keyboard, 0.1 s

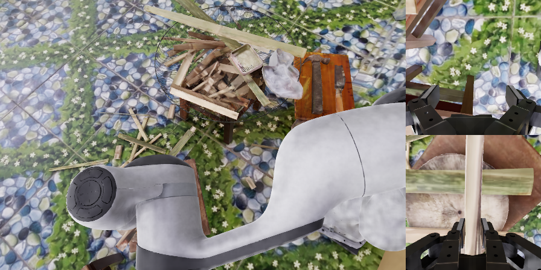R -160 636 53, -3 100 1, 82 3 -57, 19. L -127 670 -169, 1 100 -3, 79 -2 -61, 85. Camera 987, -2 92 38, 100 2 0

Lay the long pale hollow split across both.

R> a1 f3 s2 x19
